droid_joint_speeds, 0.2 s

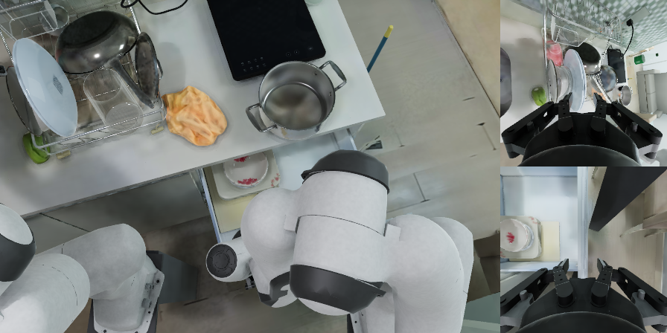R joints 74 29 3 -150 -36 168 138, 50 14 -72, 5 -17 -98, -95 -33 1, 60. L joints 26 -18 21 -134 -33 112 -4, 389 576 351, 42 -43 -80, 20 -82 54, 45. Camera -25 7 1126, 29 1 -96, 4 -100 0

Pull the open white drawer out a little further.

[-0.02, 0.00, 0.01, 0.00, -0.03, 0.00, 0.03, 0.29, 0.00, 0.00, 0.00, 0.00, 0.00, 0.00, 0.00, 0.47]
